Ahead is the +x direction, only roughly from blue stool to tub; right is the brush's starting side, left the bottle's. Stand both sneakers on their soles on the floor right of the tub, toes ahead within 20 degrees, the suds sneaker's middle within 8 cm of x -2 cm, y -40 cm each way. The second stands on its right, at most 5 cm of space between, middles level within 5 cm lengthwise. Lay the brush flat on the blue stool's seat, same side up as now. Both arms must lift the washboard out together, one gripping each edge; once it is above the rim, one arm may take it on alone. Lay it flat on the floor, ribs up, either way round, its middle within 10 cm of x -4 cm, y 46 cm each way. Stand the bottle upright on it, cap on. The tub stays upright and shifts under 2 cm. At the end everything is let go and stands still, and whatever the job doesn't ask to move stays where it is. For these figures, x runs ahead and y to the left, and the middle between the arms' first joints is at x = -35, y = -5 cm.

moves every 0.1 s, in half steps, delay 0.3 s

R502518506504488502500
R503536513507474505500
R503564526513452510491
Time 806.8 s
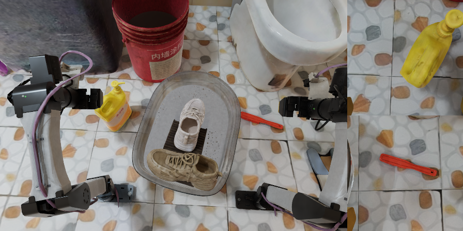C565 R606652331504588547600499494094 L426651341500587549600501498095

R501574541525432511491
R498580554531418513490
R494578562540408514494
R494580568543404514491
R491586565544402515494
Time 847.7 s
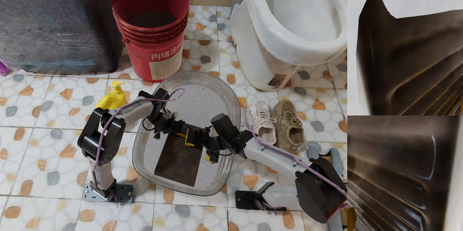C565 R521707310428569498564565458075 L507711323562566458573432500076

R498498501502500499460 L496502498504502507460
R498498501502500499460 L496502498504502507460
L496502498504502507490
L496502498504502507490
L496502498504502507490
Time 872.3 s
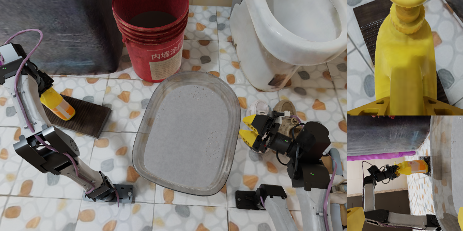C565 R556652315418518554514598489079 L373670361462587531561498579046

L506508498
L507504496
L507500496
L507498496
L518476487503502503500
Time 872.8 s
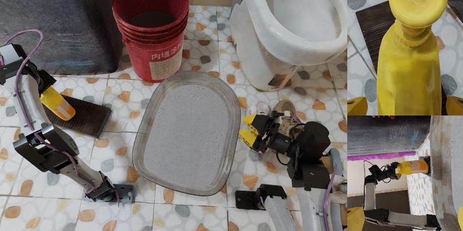C565 R556652315418518554514598489079 L372672362461587530560499580069

L529452481506502508500
L545426463512504514500
L560406444515506518500
L573404426517512520500
L574414417517516520500
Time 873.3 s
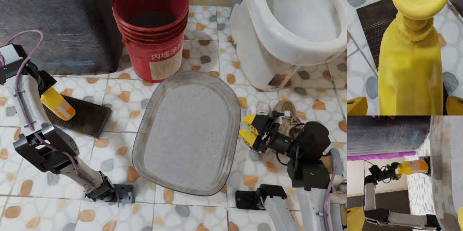C565 R556652315418518554514598489079 L375667359460586531561500579069

L562438425510518515500
L551456439506518513500
L530478467502514509500
L517498483498510504500
L508502494497506503500
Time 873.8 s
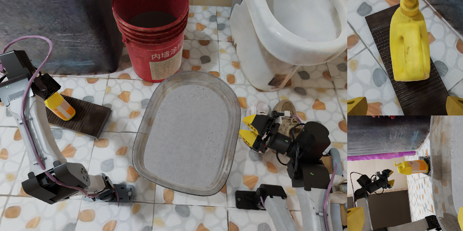C565 R556652315418518554514598489079 L388652345454578543567498574069

L507502496498506501500
L507500496
L507500496
L506498498
L506496498
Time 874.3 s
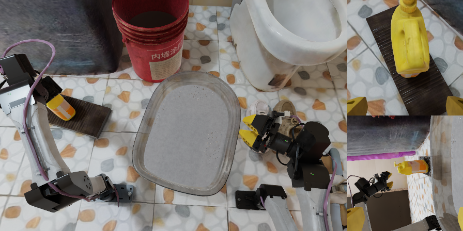C565 R556652315418518554514598489079 L389652344455578543568499573069

L504492499
L504494499
hold
hold
hold
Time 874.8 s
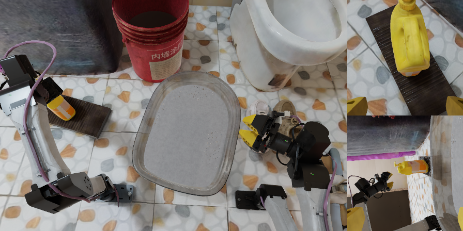C565 R556652315418518554514598489079 L389652344455578544570500572069

hold
hold
hold
hold
hold
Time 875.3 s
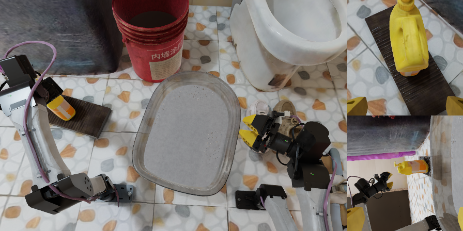C565 R556652315418518554514598489079 L389652344455578544570500572069

hold
hold
hold
hold
hold
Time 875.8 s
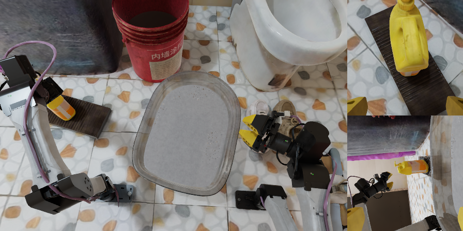C565 R556652315418518554514598489079 L389652344455578544570500572069

hold
hold
hold
hold
hold
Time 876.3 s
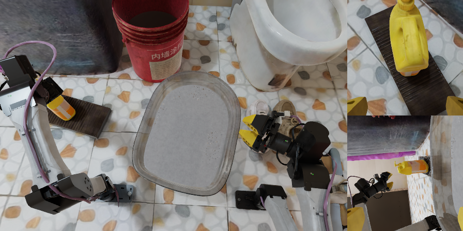C565 R556652315418518554514598489079 L389652344455578544570500572069

done
